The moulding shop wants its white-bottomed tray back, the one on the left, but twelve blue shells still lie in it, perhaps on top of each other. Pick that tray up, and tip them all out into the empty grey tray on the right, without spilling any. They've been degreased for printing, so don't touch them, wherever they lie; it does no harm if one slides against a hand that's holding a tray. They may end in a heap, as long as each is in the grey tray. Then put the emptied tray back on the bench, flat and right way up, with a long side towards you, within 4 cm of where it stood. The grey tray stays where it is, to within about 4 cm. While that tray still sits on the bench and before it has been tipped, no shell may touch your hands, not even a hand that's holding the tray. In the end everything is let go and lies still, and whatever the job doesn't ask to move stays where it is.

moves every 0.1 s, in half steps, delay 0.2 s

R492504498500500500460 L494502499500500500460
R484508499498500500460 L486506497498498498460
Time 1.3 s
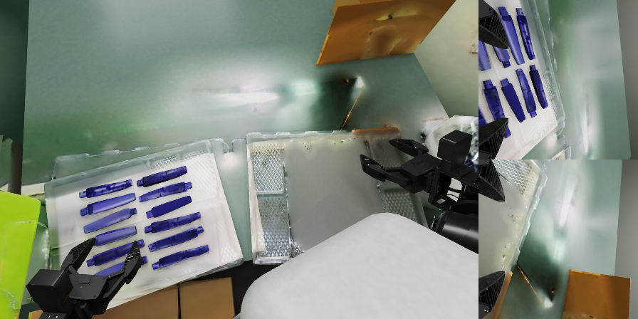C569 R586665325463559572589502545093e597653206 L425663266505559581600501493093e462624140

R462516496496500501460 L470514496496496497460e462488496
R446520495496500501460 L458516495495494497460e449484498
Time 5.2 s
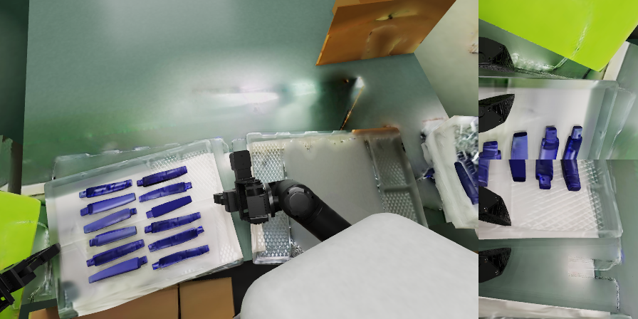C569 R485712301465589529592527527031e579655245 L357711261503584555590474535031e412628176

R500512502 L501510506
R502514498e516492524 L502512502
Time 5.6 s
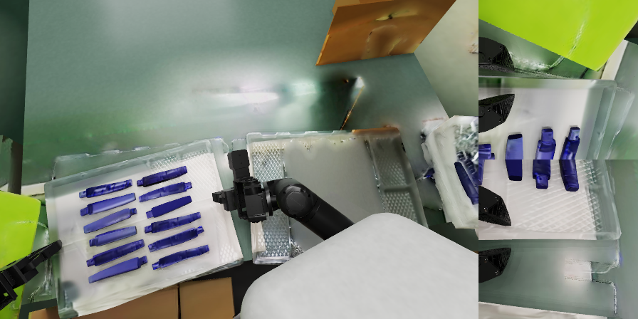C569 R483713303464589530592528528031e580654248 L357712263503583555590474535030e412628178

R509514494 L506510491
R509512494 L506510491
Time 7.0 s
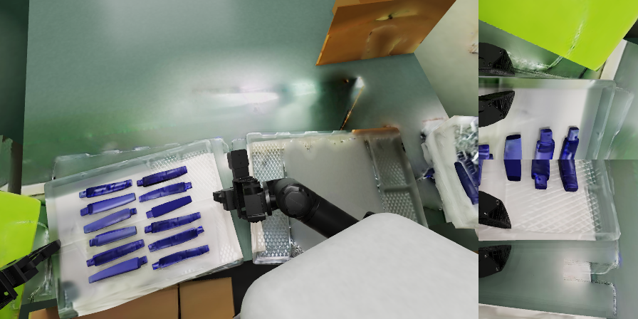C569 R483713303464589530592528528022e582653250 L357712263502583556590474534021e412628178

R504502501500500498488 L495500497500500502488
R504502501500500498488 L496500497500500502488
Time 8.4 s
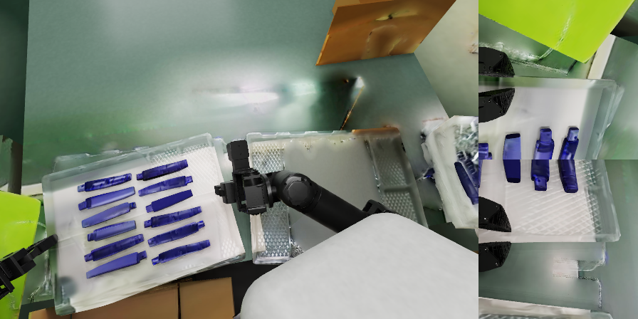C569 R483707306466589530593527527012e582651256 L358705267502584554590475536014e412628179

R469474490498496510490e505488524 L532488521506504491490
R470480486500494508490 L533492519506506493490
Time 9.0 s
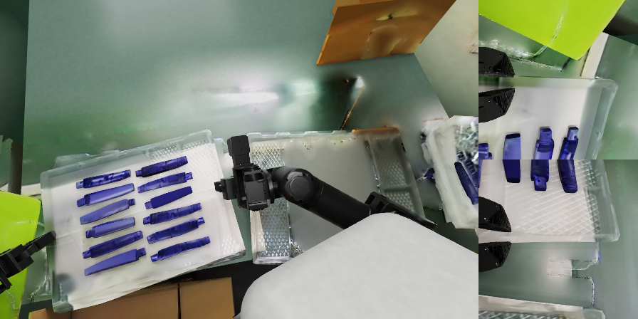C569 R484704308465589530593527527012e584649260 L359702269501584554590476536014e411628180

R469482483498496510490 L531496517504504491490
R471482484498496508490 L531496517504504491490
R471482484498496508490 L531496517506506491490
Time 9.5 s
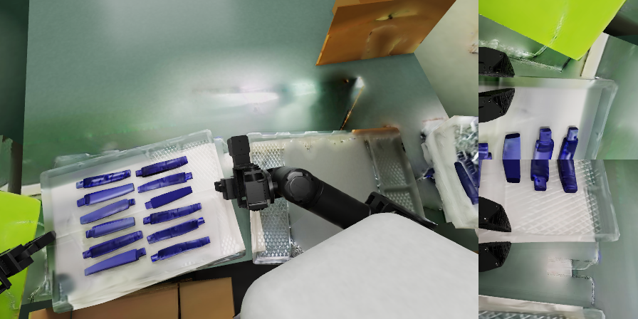C569 R484704308466589530593527527012e584649260 L359702269501584555590475536014e411628180

R471482484498496508490 L534498515504504491490
R471482484498496508490 L533496517506504491490
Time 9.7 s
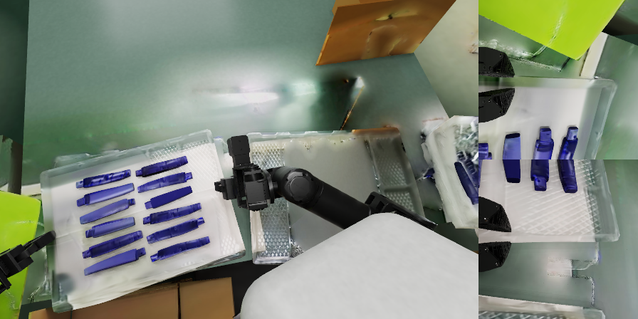C569 R484704308465589530593527527012e584649260 L359702269501584555590475536014e411628180

R471482484498496508490 L533496517506506493490
R471482484498496510490 L531496517506506493490
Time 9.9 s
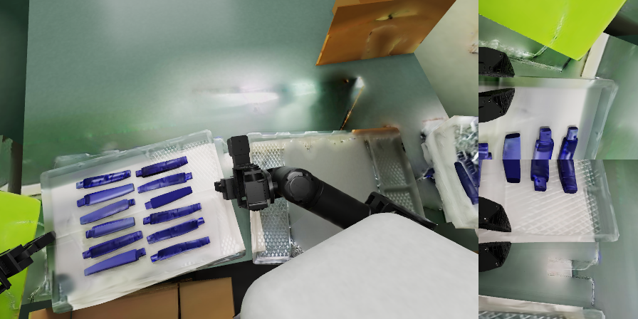C569 R484704308465589530592527527012e584649260 L359702269501584554590475536014e411628180

R469482483498496510490 L531496517504504491490
R469482483498496510490 L532496515504504491490
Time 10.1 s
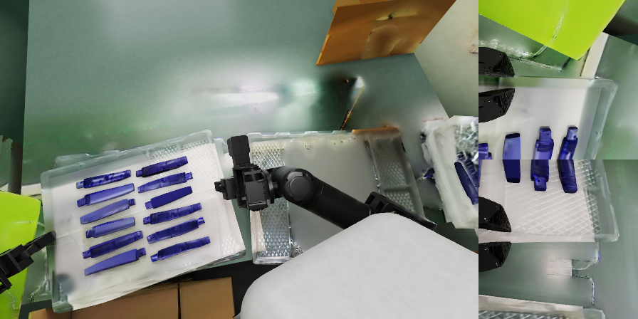C569 R484704308466589530593527527012e584649260 L359702269501584555590475536014e411628180

R469482483498494510490 L531496517504504491490
R471482484498494510490 L531496517506506491490
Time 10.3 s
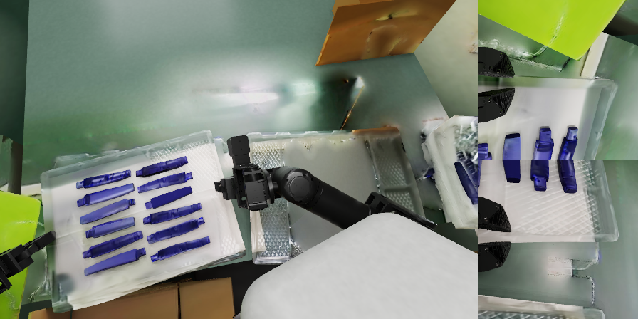C569 R484704308466589530593527527012e584649260 L359702269501584555590475536014e411628180

R471482484498496508490 L533496517506506491490
R471482484498496508490 L534498515504504491490
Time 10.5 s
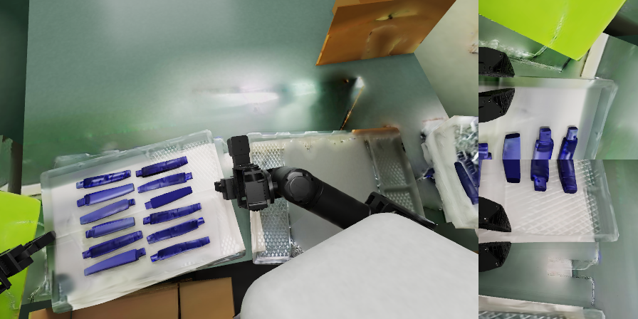C569 R483704308465589530592527527012e584649260 L358702269501584555590475536014e411628180

R476480487498496508490 L539498518504504491490
R482480490498496510490 L544496525506506491490
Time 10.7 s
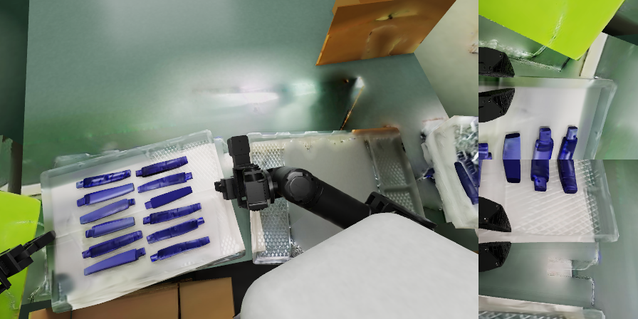C569 R484704308465589530592527527012e584649260 L358702269501584555590475536014e411628180

R496478497498496510490 L556494536506506491490
R505478503498498510490 L567492542506506491490
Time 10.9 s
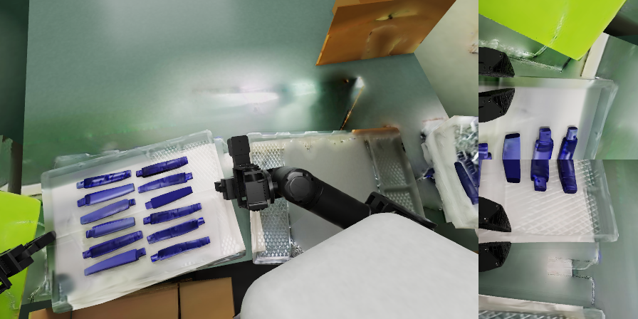C569 R484704308466589530593527527012e584649260 L359702269501584554590475536014e411628180

R520478512500498508490e540486514 L581490553506508493490
R529478516500498508490e548484514 L590490559506510493490
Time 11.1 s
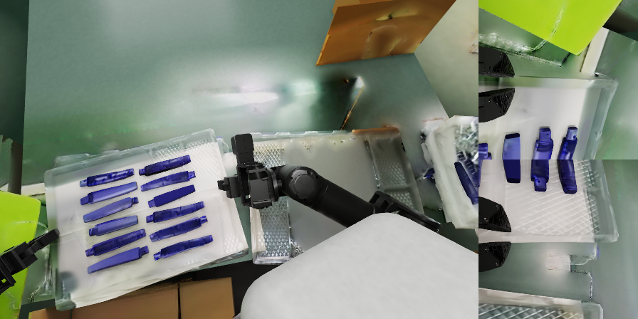C569 R487703309465589530593527526012e587648260 L362702271501584555590475536014e412630181

R544476525500498508490 L604488570508510491490
R553474529500500508490 L613486574506510491490
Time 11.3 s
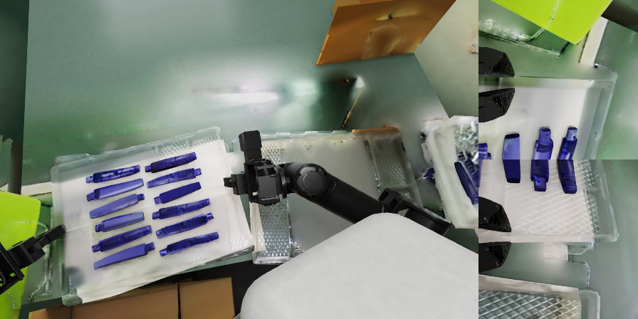C569 R492703312466589531593527526012e591647261 L366701275501584554590476535014e414632182

R559474532500502508490 L622484580508510491490e522530531
R559476532500500510490 L622482580508512491490e522528531
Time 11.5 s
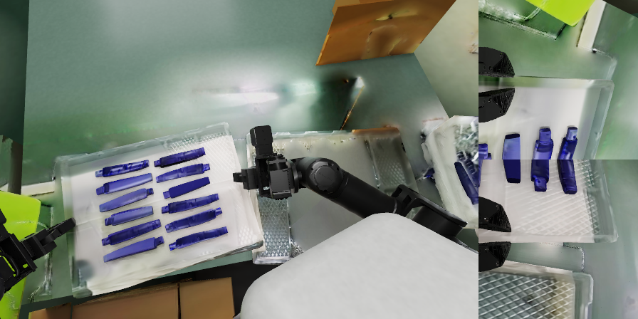C569 R497702315466589531593527525012e596646262 L371701278502584555591476535014e415635184

R561478531500500510490 L626486575506512491490
R563478531500500508490e549482488 L627484575508512491490
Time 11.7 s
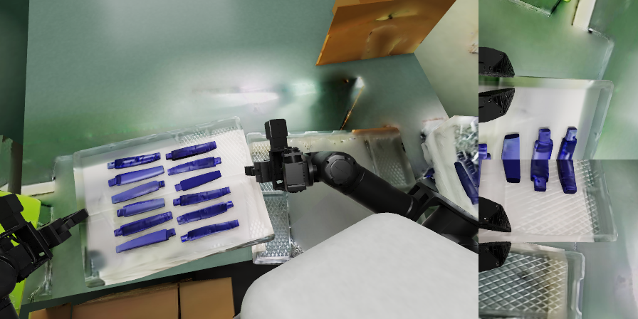C569 R508701320466588532593527523012e604643262 L382700287502583555591476533014e418639188

R563478531502500509490e546482485 L629484576508512489490e534532542
R561478529500502508490 L627482575508512489490e530526543
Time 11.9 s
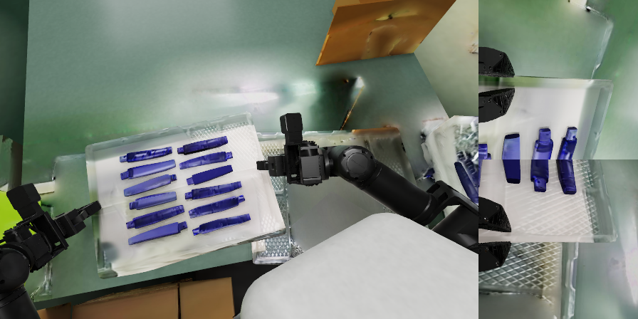C569 R517700325466588533593528523012e610640262 L391699292503583555592476532014e421642192

R562480527500502508490 L628484571508514491490
R562480527502500509490 L631482570508514491490
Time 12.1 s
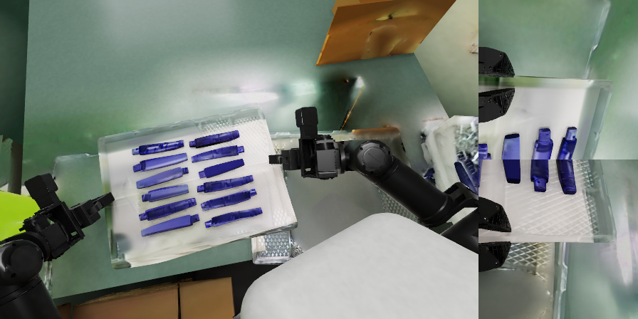C569 R527700329466588535594528521012e616638261 L400699299504583556592475530014e425645196

R566482528502500509490 L635482569506512491490
R566482528501502506490 L635480569508512491490e540518545
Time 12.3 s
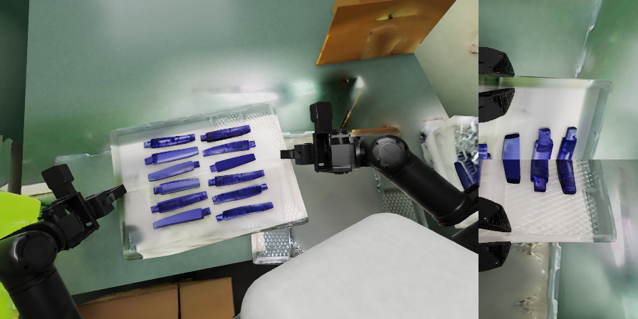C569 R536699333467587536594528520012e621634260 L408698304504582557593476528014e429648201

R566482528501502506490 L637480569508514489490e530512535
R563484523502500509490 L635484560506514491490
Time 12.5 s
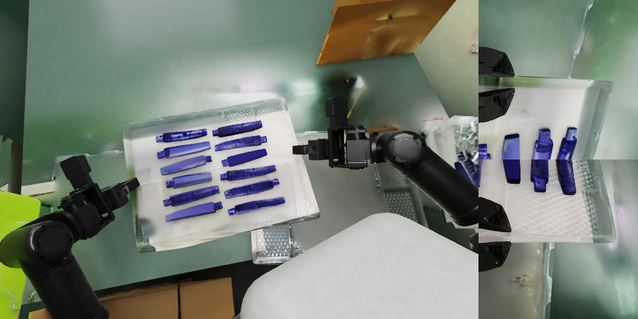C569 R545698337467587537594528519012e626630259 L417697310504582557593476527014e434651206

R564484525502500509490e530478484 L639484561506514491490
R564484525502500509490e524480484 L641482560508514489490e536508536
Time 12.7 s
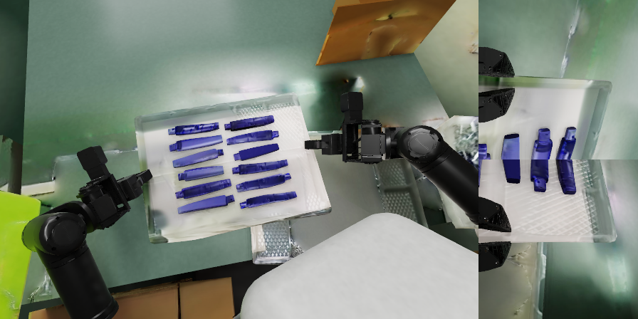C569 R552697340468587538595527518012e630627258 L424696315505581558593475526014e436652208

R562484525502502509490 L639480559508514489490e526504532
R563486521502502509490 L640482553506516491490
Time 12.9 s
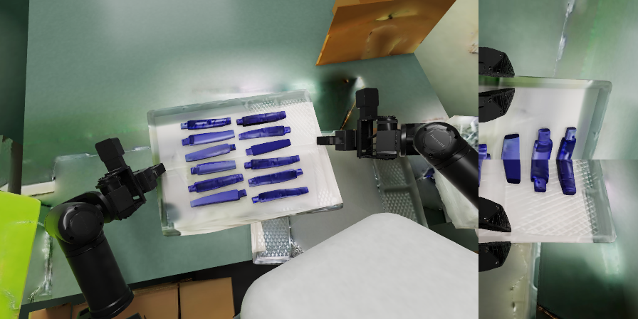C569 R565696344468586540595527517012e634624256 L436696321506580559594475524014e442653213

R565486522502500509490 L642482554506516491490
R565486523503500507490 L644482552508516491490
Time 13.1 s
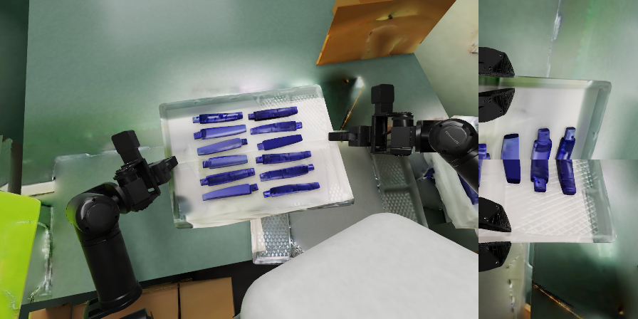C569 R572696346468586541595528516012e636621255 L443695325507580560594475523014e443654215

R563486523503502507490 L643480550508514491490e522498533
R563486521502502509490 L645480548506514491490e516494534
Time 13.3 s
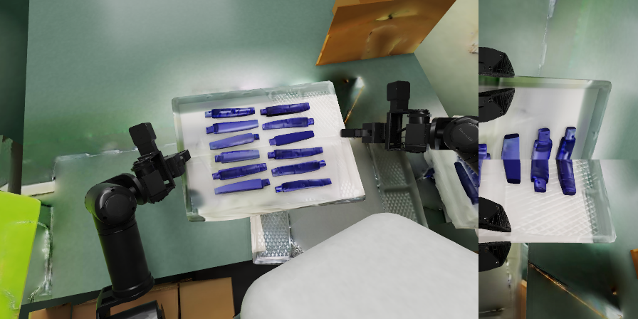C569 R581695349469585543595528514012e639618254 L452695330508579561595475521014e448654219

R561488519504500509490 L646482544506516491490
R561488521504500509490e507488493 L646482542506516491490
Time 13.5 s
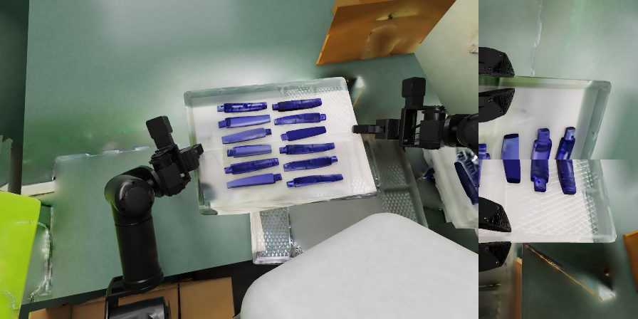C569 R594695353470584544595527513012e642613253 L464694337508578562595475519014e451654223

R561488519504500509490e505494497 L647482538506516491490
R561486521504502509490 L647478538506516491490e526488542
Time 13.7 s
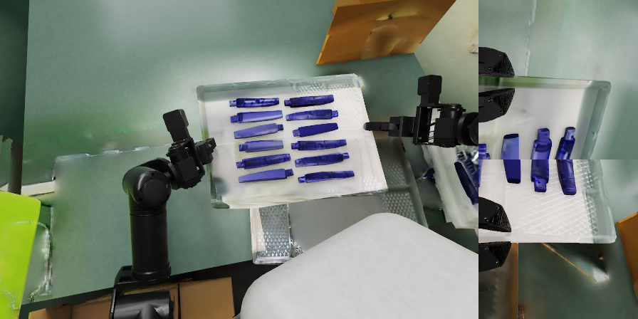C569 R601694355470584546595527512012e643611252 L471693340509577563595475517014e452653226

R557488520504502509490 L644478536506516491490e518484542
R549488520504500509490 L639480530506516491490
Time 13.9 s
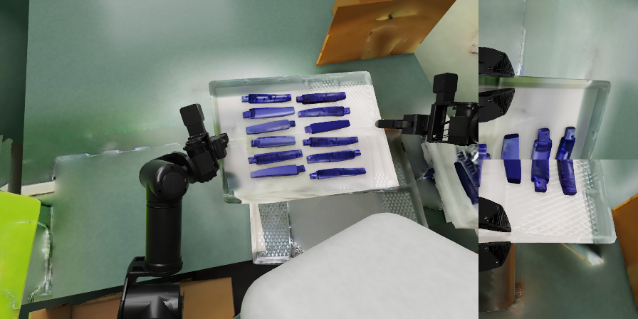C569 R614694358471583548596527511012e644610252 L483693346510576564596475515013e457652231

R538490516504498509490 L626484522506514493490
R527488516504498509490 L619482518504514491490
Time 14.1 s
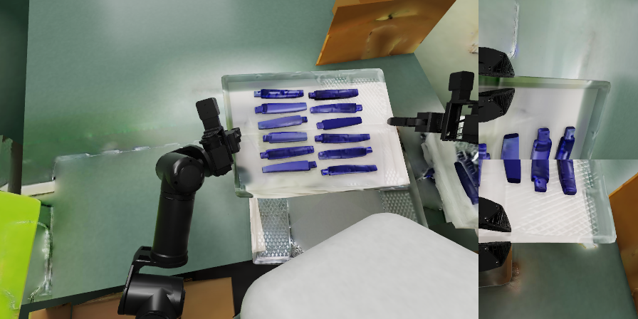C569 R623693360472582549596527509012e644608252 L493692350511575565596475512013e458651234

R512490513504498509490 L603482515504512491490e506484530
R502488513504498509490 L592482511504512491490e496484530
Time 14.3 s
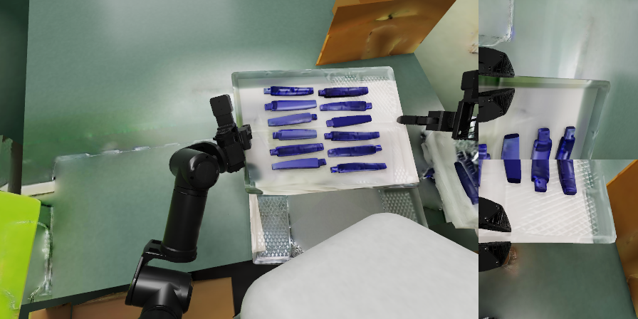C569 R631693361473582550596527509012e645607253 L500692353512574566596475511013e462650237

R484492507502496509490 L575486503504512493490
R476494505502496511490 L566488497502512492490
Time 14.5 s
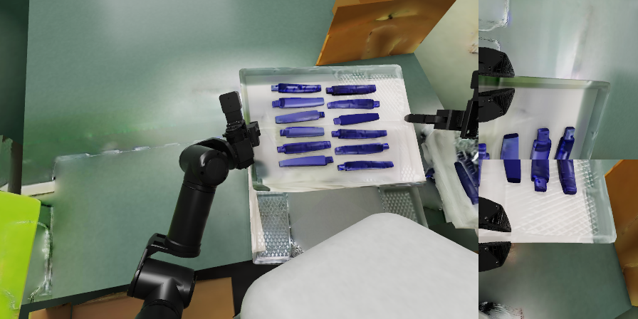C569 R636692362474582551596526508012e645607254 L506691355513574567596474510013e462649240

R468492506502494511490 L558486496500510490490e495492513
R462492506502494509490 L552484494500510490490e494494511
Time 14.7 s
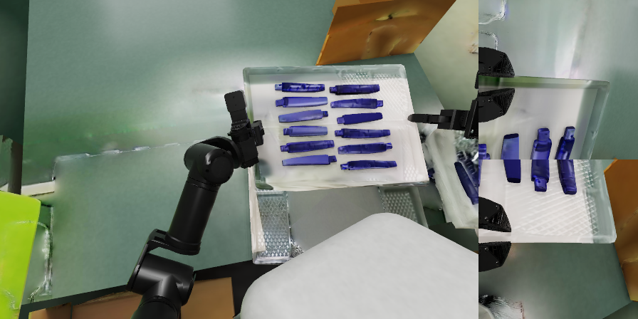C569 R638692362474582552596526507012e645606254 L507691356513573567596475509013e462648241

R456492505502494511490 L546486493502510492490
R454494503502494511490 L547488491502510492490
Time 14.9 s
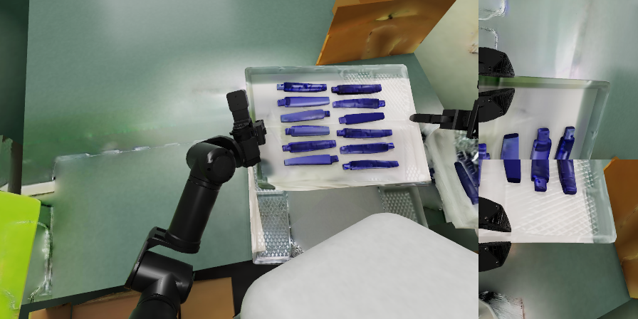C569 R640692362474582552596526507012e644606254 L509691356513573567596474509013e461647242

R454494503502494511490 L547488491502510492490
R454494505502494511490 L545488491502510492490
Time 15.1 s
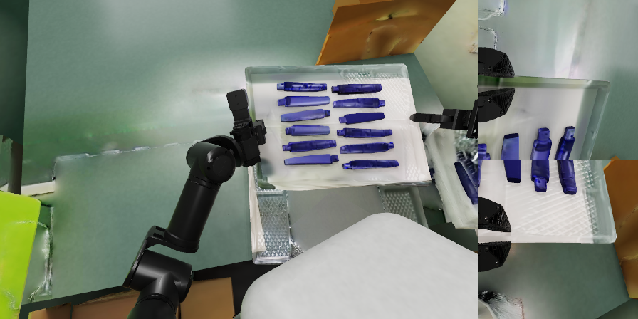C569 R640692362474582552596526507012e644606254 L509691356513573567596474509013e461647243

R454492505502494511490 L544486493502510490490
R454492505502494511490 L546486493500510490490
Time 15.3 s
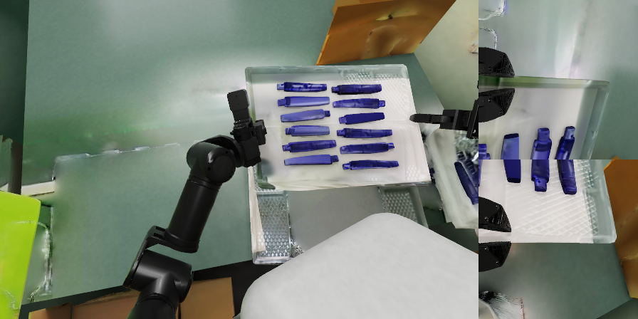C569 R640692362474582552596526507012e644606254 L509691356513573567596475509013e461647243

R454492505502494511490 L547488491500508492490
R454492505502494511490 L547488491500508492490
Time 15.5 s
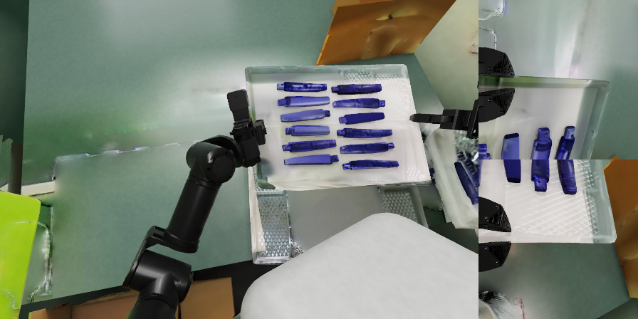C569 R640692362474582552596526507012e644606254 L509691356513573567596475509013e460647242

R454492505502494511490 L547486491502510490490
R454492505502494511490 L547486491502510490490
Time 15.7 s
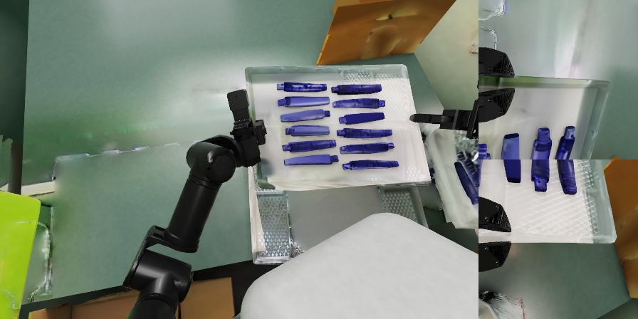C569 R640692362474582552596526507012e644606254 L509691356513573567596475509013e461647243

R454492505502494511490 L547486491500510490490
R454492505502494511490 L546488493500508490490
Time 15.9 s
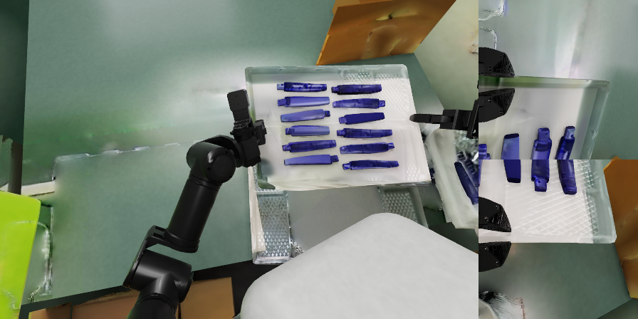C569 R640692362474582552596526507012e644606254 L509691356513573567596475509013e461647243

R454492505502494511490 L546488493500508490490
R456492507504494511490 L546486493502508490490
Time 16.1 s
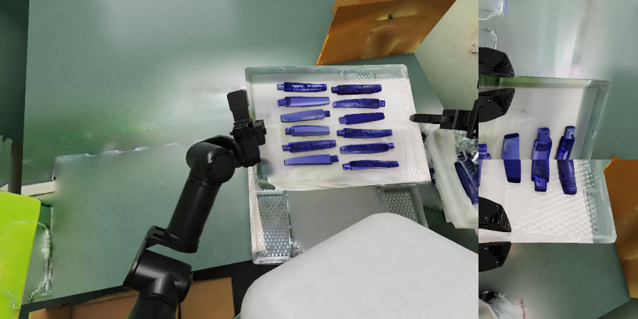C569 R640692362474582552596526507012e644606254 L509691356513573567596475508013e460647242

R456492507504494511490 L546484493502510490490
R454492505502494511490 L547486491500510492490
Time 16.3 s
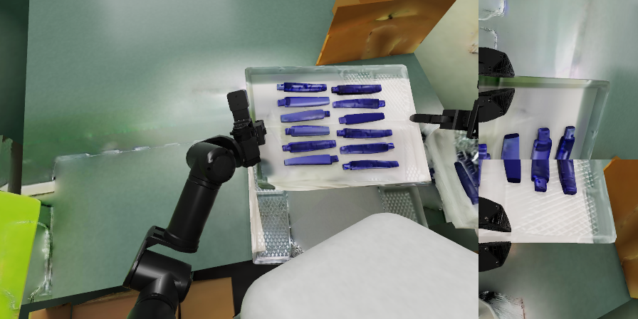C569 R640692362474582552596526507012e644606254 L509691356513573567596475509013e461647243

R454492505502494511490 L547486491500510492490
R456492505502494511490 L547486491502508490490
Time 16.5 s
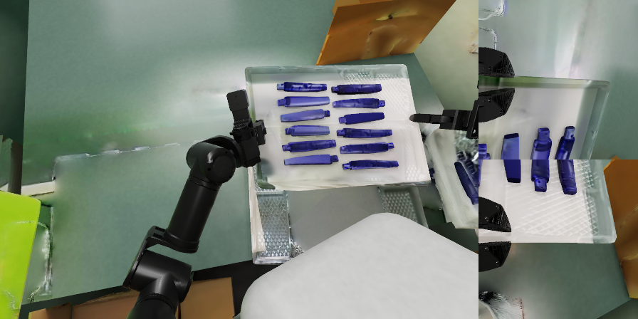C569 R640692362474581552596526507012e644606254 L509691356513573567596474509013e461647242

R456490505502494509490 L547486491502508490490
R456492505502494509490 L547486491500510490490
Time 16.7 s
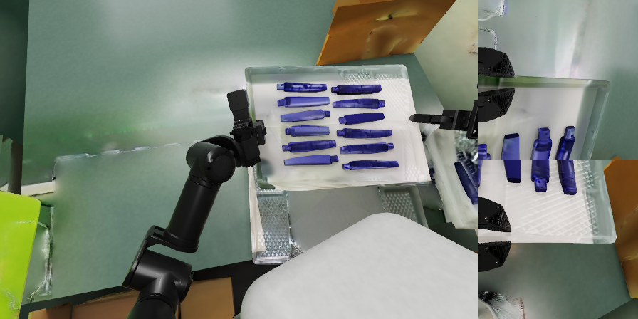C569 R640693362474582552596526507012e644606254 L509691356513573567596475509013e461647243

R454492505502494511490 L546486493500510492490
R454492505502494511490 L546486493500510490490
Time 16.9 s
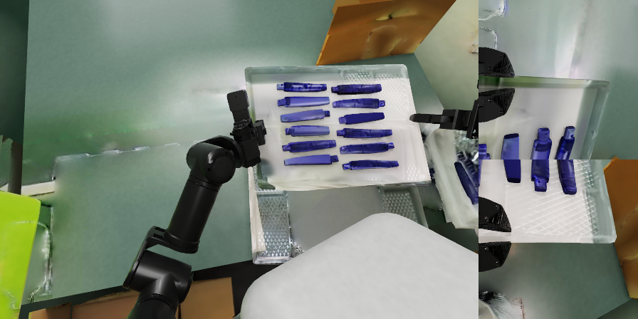C569 R640692362474582552596526507012e644606254 L509691356513573567596475509013e461647242

R456492505502494511490 L546486493502508490490
R456492505502494511490 L547486491502508490490
